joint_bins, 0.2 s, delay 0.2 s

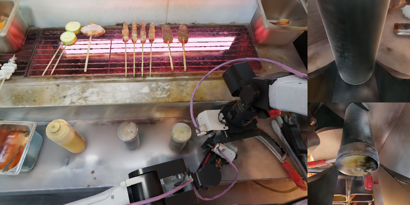R joints 13 97 48 -41 2 -87, 261 -270 149, 2 -3 -100, 98 18 1, 61. L joints -75 176 98 79 -39 0, 254 -259 25, 81 -59 1, -59 -81 1, 57. Camera 59 9 708, 46 -2 -89, -2 -100 1

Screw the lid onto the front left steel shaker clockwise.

126 134 135 126 128 167 145 128 128 128 128 128 128 129
